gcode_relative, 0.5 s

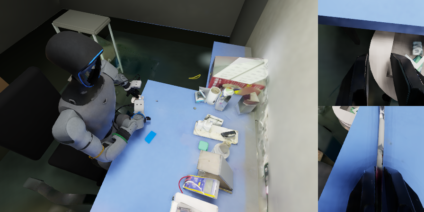R 110 155 13, -23 70 -68, 95 32 1, 8. L 34 301 -31, 58 7 -81, 14 -99 1, 20. Camera 341 -273 782, -16 54 -82, 96 29 1

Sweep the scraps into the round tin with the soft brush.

T1 G91 G1 X-9.7 Y0.0 Z5.7 A0.5 B0.1 C0.5 S0.0
T2 G91 G1 X0.3 Y0.3 Z0.4 A0.1 B-0.1 C0.0 S0.0
